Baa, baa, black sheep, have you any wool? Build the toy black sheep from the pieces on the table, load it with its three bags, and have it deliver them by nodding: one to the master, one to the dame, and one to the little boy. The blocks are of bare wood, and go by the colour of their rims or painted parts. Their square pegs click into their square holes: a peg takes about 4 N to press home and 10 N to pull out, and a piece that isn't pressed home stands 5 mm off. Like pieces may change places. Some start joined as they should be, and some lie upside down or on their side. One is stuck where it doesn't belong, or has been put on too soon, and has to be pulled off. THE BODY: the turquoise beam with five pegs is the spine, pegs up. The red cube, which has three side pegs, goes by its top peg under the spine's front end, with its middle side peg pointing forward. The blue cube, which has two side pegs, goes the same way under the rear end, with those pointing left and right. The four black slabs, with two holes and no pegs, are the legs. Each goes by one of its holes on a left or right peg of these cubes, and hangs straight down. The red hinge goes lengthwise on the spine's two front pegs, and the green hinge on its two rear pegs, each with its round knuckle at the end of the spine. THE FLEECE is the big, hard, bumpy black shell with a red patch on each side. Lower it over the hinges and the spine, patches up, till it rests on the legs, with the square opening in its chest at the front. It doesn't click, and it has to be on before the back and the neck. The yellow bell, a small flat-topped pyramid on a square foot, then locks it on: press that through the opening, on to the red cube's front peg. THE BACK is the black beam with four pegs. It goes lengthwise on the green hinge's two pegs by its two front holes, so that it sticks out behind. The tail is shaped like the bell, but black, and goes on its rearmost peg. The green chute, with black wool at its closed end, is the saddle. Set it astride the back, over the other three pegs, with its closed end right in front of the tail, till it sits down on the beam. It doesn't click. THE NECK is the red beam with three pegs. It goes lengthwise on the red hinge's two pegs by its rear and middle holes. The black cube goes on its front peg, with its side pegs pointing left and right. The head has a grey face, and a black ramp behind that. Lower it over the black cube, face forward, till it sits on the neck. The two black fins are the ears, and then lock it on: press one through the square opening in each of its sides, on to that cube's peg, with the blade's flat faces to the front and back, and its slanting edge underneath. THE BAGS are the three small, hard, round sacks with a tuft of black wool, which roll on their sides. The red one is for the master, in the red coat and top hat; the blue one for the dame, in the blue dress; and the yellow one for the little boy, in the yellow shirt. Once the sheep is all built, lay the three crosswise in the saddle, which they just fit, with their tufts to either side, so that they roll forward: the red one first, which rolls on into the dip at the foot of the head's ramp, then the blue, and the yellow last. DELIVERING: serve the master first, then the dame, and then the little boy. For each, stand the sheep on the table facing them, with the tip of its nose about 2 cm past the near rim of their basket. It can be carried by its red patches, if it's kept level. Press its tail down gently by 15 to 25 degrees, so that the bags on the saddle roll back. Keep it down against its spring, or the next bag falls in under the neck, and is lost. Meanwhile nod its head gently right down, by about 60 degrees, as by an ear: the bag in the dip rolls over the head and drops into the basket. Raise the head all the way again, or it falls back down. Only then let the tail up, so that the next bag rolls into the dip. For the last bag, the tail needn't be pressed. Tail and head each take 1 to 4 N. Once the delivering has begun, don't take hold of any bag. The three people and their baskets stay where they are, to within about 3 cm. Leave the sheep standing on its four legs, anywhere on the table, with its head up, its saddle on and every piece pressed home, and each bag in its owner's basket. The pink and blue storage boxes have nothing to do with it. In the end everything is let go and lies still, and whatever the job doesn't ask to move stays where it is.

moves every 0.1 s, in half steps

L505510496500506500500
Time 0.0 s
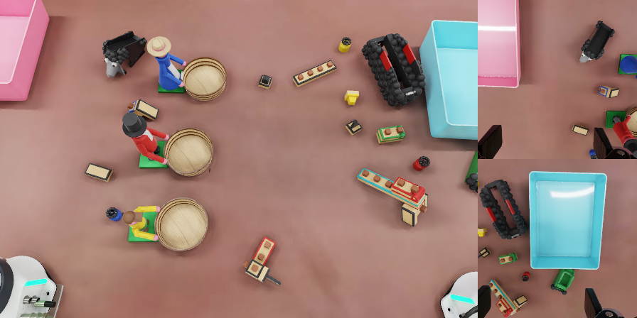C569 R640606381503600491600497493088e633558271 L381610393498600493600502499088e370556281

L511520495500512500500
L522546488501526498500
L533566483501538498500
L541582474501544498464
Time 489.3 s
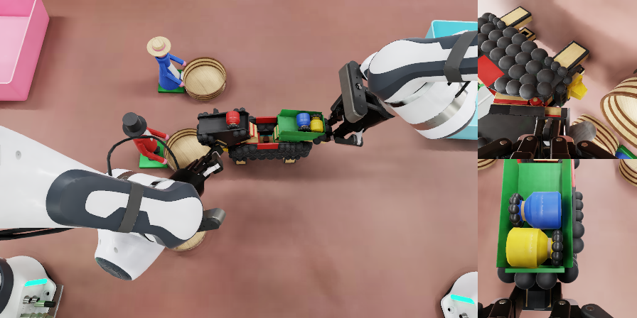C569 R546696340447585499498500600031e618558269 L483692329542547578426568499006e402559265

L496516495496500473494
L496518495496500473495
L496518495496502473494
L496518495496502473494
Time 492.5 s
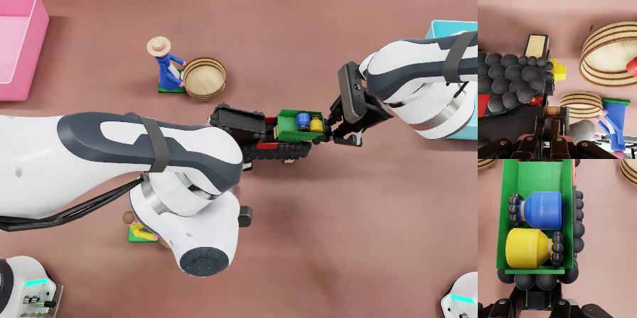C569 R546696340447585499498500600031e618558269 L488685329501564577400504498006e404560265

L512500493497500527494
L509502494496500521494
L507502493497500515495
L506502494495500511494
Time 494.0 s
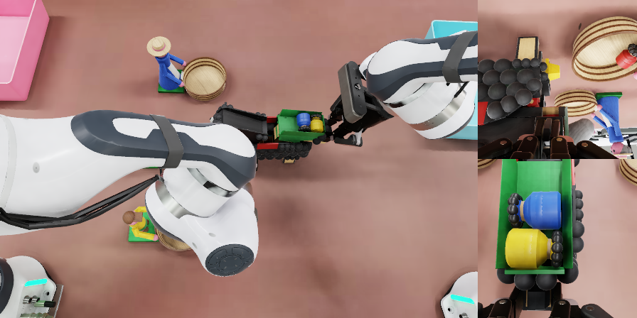C569 R546696340448585499498500600031e618558269 L489685329493564576400492498006e407562265

R501492498501500488490 L504504498
R498486499500502481490 L504504498
R497482498500502474490 L503504499
R495476497504502469490 L503504499
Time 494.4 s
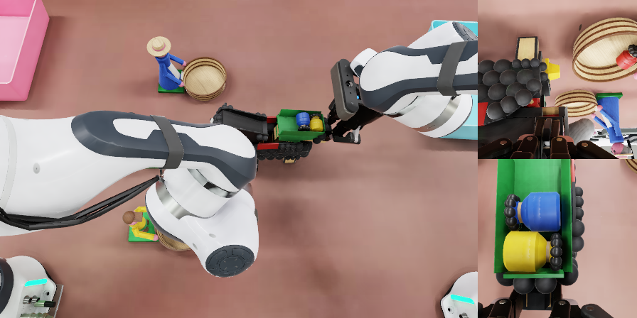C569 R546695340457590498497501600031e617558268 L489685328493565576400492498006e407562265

R495472497504502469490 L503502499
R493472496504502469490
R493470496504502469490
R492472497502502472490
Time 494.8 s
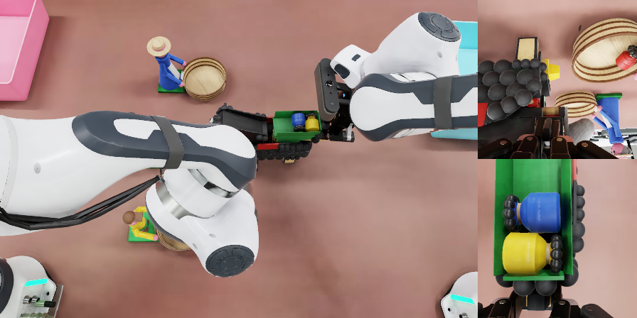C569 R546693340474597500498500600031e617558266 L489685328493565576400492498006e407562265

R492472497502502475490
R492476497499500483490
R494480498499500490490
R497484498
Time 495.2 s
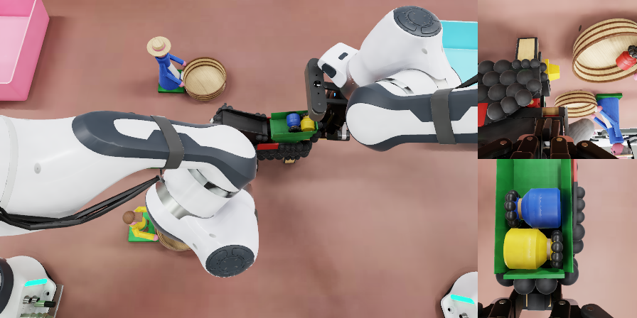C569 R545691340483598501498499600031e616558266 L489685328493565576400492498006e407562265

R497486498
R496486499498500499516
R496486499498500499516
R494488498498500499516
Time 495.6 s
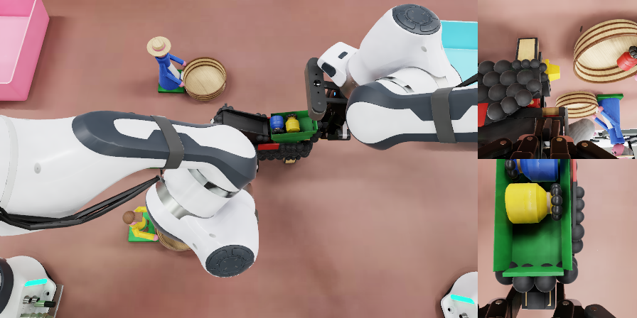C569 R546691340484599500498500600041e616558266 L490685328493565576400492498006e407562265

R494488498500500500511
R490492493
R491494492
R496496492
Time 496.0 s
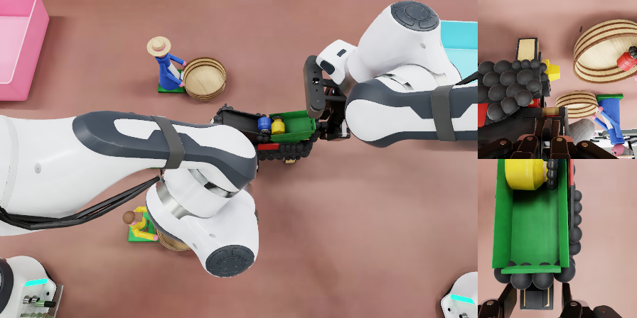C569 R545690340484599500498500600047e616558266 L490685328493565576400492498006e408562265

R499496494
R502498497
hold
hold
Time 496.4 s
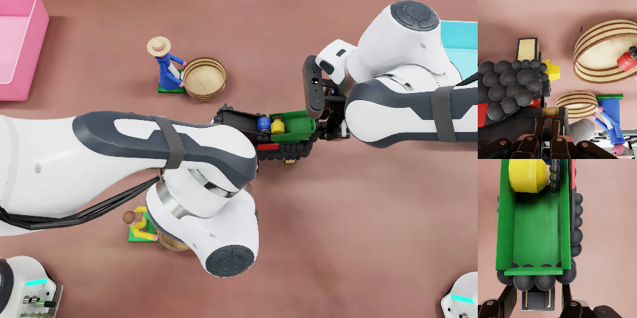C569 R544689340484599500498500600047e616558265 L490685328493565576400492498006e408562265

R502502497
R502502497
R504492498 L501498503501500498518
R507484497 L501498503501500498518
R509458497 L501498503501500498518
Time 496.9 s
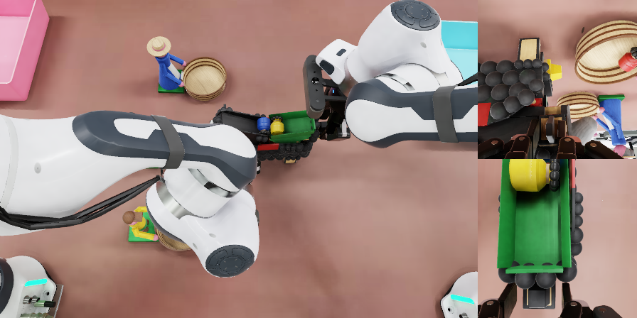C569 R545688340484599500498500600047e617557264 L490685328494565575400493498022e408562265

R513436499 L497500505503500499505
R504416501499502497540 L491498499
R492402502501502496540 L490494493
R481400504500502493540 L491492489
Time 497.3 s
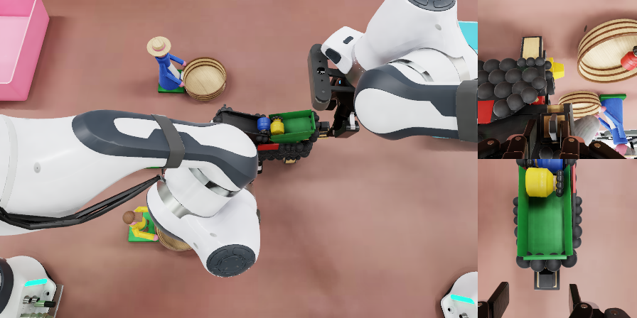C569 R546677339486599500499500600067e619555258 L491685328495565576400493499024e407562265

R452422507501500491528 L491482477
R423448507501498491515 L492472466
R402472507501498491500 L492462454
R415492509499498494500 L489464459
